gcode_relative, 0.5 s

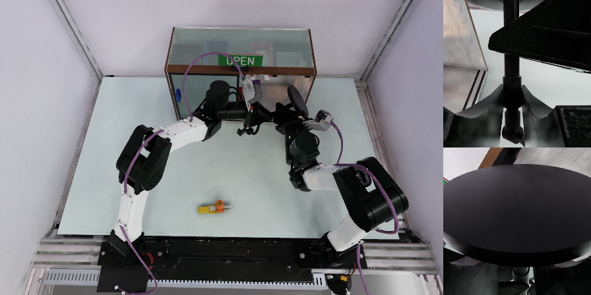R 418 -164 216, 99 -3 15, 10 -61 -78, 28. L 407 -123 187, 14 -98 -10, -99 -14 0, 18. Camera -169 6 955, 51 2 -86, 2 -100 -2

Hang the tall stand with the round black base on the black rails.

T1 G91 G1 X0.1 Y-0.5 Z0.4
T2 G91 G1 X-0.9 Y0.4 Z-0.8 A0.0 B0.3 C-0.4 S0.0
